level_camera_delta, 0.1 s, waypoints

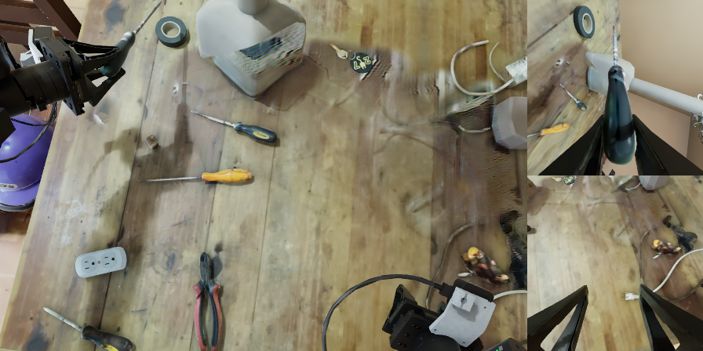R 272 571 -79, 22 80 56, 93 0 -37, 67. L -224 525 298, 71 41 57, 15 -88 45, 36. Camera 744, 4 98 21, 100 -4 0

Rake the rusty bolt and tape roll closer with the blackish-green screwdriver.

R500500500500500500501 L499499500500500499464
